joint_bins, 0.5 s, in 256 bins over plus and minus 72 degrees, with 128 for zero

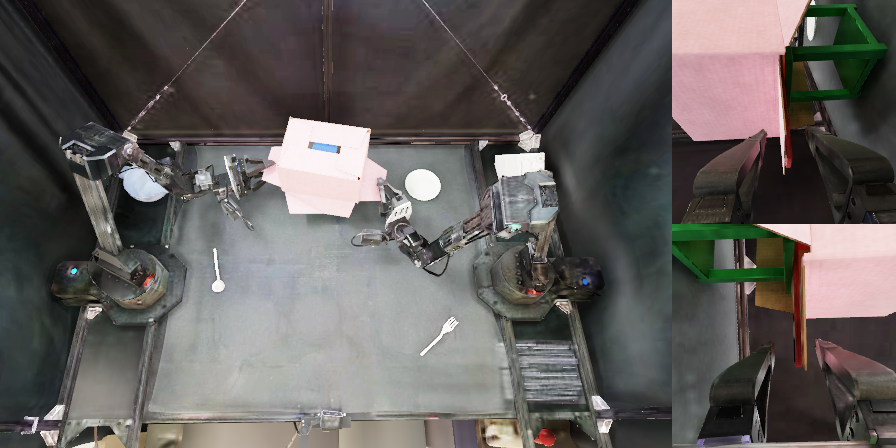R joints -5 19 53 -121 81 74, 220 -125 112, 89 45 -2, 1 2 100, 35. L joints 64 21 54 50 -78 78, 273 147 115, 24 -97 -2, -2 1 -100, 35. Camera -308 4 1033, 42 -2 -91, -2 -100 1

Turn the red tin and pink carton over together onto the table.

127 128 127 131 127 126 0 129 129 126 126 129 129 0
